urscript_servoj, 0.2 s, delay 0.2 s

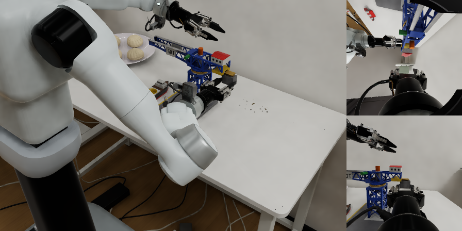R joints -45 46 -25 89 41 21 41, 607 -244 163, 100 -2 -5, -2 -100 2, 46. L joints -9 -71 50 -64 118 -7 -38, 612 -189 320, 16 -95 -26, 99 17 0, 63. Camera -436 -816 919, 62 49 -61, 62 -79 0
servoj([-0.7883, 0.8003, -0.4320, 1.5603, 0.7202, 0.3638, 0.7116]) # right
rq_move(124) # right
servoj([-0.1495, -1.2424, 0.8794, -1.1083, 2.0651, -0.1281, -0.6581]) # left
rq_move(76) # left

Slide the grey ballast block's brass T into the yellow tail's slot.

servoj([-0.7882, 0.8126, -0.4326, 1.5618, 0.7089, 0.3580, 0.7232]) # right
rq_move(134) # right
rq_move(77) # left
